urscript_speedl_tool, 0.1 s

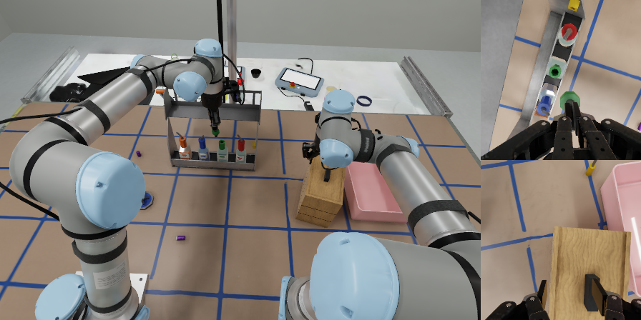R 296 716 570, 11 98 14, 97 -8 -23, 59. L -89 675 706, 0 100 0, 27 0 -96, 7. Camera 949, 1 78 63, 100 -1 0

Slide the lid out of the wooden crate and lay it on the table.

speedl(in_tool([-0.093, 0.046, -0.031, 0.14, -0.22, 0.13]), a=5) # right
rq_move(88) # right
speedl(in_tool([0.000, 0.000, 0.000, 0.00, 0.00, 0.00]), a=5) # left
rq_move(255) # left
